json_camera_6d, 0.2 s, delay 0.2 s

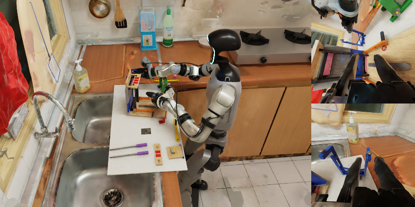R -117 -167 1485, -93 3 37, 27 -62 74, 29. L -23 -33 1362, -53 -22 82, 49 71 51, 35. Camera 919, 0 -77 -64
{"right": {"position": [-0.117, -0.167, 1.485], "rotation": [-0.254, -0.786, -0.564, 0.273, -0.617, 0.738], "gripper": 0.029}, "left": {"position": [-0.023, -0.033, 1.362], "rotation": [0.691, -0.671, 0.270, 0.487, 0.708, 0.512], "gripper": 0.035}}

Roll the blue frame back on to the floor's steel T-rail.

{"right": {"position": [-0.123, -0.167, 1.486], "rotation": [-0.252, -0.785, -0.566, 0.269, -0.618, 0.739], "gripper": 0.028}, "left": {"position": [-0.023, -0.033, 1.363], "rotation": [0.690, -0.671, 0.270, 0.488, 0.707, 0.512], "gripper": 0.035}}
